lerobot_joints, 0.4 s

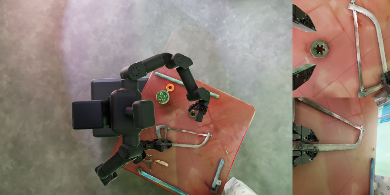R joints 54 -35 8 -130 -35 6 -32, 267 -273 19, 79 -5 -61, -10 -99 -4, 19. L joints -69 23 -86 -87 10 40 -61, 452 -25 68, -10 -35 -93, -96 28 0, 81. Camera 123 70 1993, -2 1 -100, 100 0 -2
{"right_j1.pos": 53.9, "right_j2.pos": -35.3, "right_j3.pos": 8.0, "right_j4.pos": -130.3, "right_j5.pos": -35.0, "right_j6.pos": 6.2, "right_j7.pos": -31.7, "right_grip.pos": 18, "left_j1.pos": -68.8, "left_j2.pos": 23.0, "left_j3.pos": -85.6, "left_j4.pos": -87.4, "left_j5.pos": 10.2, "left_j6.pos": 40.4, "left_j7.pos": -61.0, "left_grip.pos": 75}

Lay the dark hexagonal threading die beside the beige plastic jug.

{"right_j1.pos": 54.0, "right_j2.pos": -35.3, "right_j3.pos": 8.1, "right_j4.pos": -130.3, "right_j5.pos": -34.9, "right_j6.pos": 6.1, "right_j7.pos": -31.8, "right_grip.pos": 46, "left_j1.pos": -67.6, "left_j2.pos": 21.3, "left_j3.pos": -85.2, "left_j4.pos": -84.9, "left_j5.pos": 9.2, "left_j6.pos": 39.2, "left_j7.pos": -61.3, "left_grip.pos": 71}
